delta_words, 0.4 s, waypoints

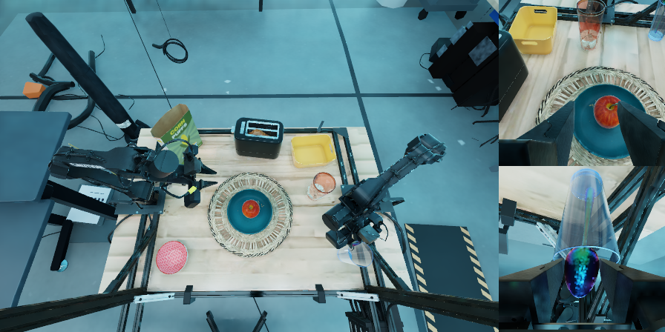R 359 766 65, 27 77 -58, 90 1 44, 35. L -119 618 247, 81 58 12, 15 0 -99, 30. Camera 933, -1 91 42, 100 1 0

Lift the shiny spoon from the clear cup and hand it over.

R right 16 up 141 away 6 cw 26 close 18 L right 0 tipaway 0 open 1
